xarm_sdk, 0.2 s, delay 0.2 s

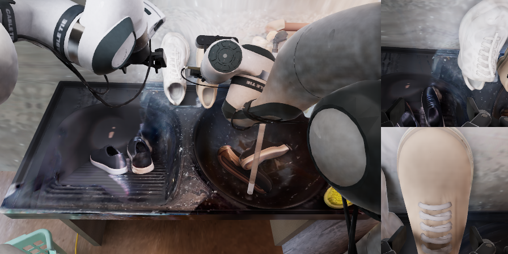R 663 -79 132, 68 -1 -74, -5 -100 -3, 89. L 569 137 231, 43 3 -90, 4 -100 -1, 89. Camera -2 7 707, 61 -2 -79, -1 -100 2
right.set_servo_cartesian([663.0, -79.0, 131.8, -177.6, -42.6, -4.3])
right.set_gripper_position(850)
left.set_servo_cartesian([568.9, 136.7, 231.1, -179.1, -25.3, 1.7])
left.set_gripper_position(845)

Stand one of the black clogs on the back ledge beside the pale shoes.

right.set_servo_cartesian([605.3, -92.9, 152.7, -175.0, -38.5, -10.2])
right.set_gripper_position(846)
left.set_servo_cartesian([569.0, 136.6, 231.0, -179.2, -25.3, 1.7])
left.set_gripper_position(846)
